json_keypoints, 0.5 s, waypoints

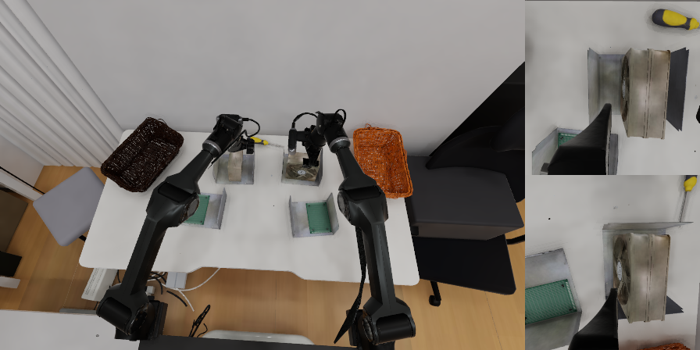R 539 -154 159, 13 17 -98, 99 -4 12, 89. L 540 106 165, 27 6 -96, 2 -100 -5, 89. Camera 0 -25 1021, 46 2 -89, 5 -100 0
{"right": {"points": [523.1, -174.6, 276.6, 484.7, -151.8, 152.6, 592.5, -156.5, 166.1]}, "left": {"points": [507.1, 99.7, 279.9, 541.0, 52.1, 161.7, 538.7, 160.9, 167.5]}}

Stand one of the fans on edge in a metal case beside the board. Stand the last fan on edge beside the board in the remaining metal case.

{"right": {"points": [525.4, -171.1, 225.3, 485.1, -148.3, 101.7, 594.4, -154.5, 114.0]}, "left": {"points": [514.9, 98.6, 223.1, 549.0, 51.7, 104.6, 547.8, 161.0, 111.6]}}
